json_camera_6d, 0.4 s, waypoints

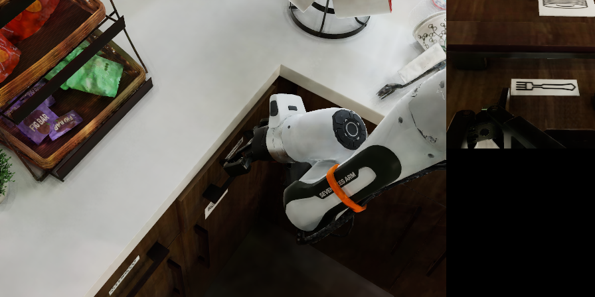R 24 3 1199, -54 11 84, -57 68 -46, 88. Camera 920, 0 -56 -83
{"arm": {"position": [0.024, 0.003, 1.199], "rotation": [0.623, 0.721, 0.303, -0.569, 0.683, -0.457], "gripper": 0.088}}

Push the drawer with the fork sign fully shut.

{"arm": {"position": [0.009, -0.004, 1.205], "rotation": [0.625, 0.727, 0.284, -0.582, 0.677, -0.450], "gripper": 0.088}}
